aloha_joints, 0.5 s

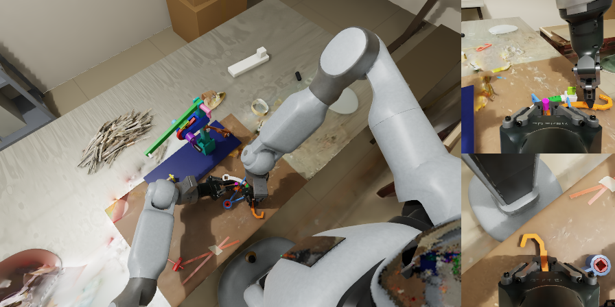R joints 30 74 -115 104 24 -5 -32, 277 -66 24, -22 15 -96, 54 84 1, 12. L joints 40 -58 20 -77 -14 1 65, 380 -53 60, -18 -85 -50, -98 21 1, 12. Camera 138 129 960, 36 -24 -90, -55 -83 0
[0.695, -1.016, 0.349, -1.351, -0.252, 0.023, 1.136, 0.12, 0.529, 1.290, -2.000, 1.817, 0.416, -0.082, -0.558, 0.11]

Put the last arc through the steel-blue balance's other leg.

[0.695, -1.016, 0.349, -1.351, -0.252, 0.023, 1.136, 0.00, 0.504, 1.270, -1.959, 1.791, 0.377, -0.071, -0.607, 0.00]
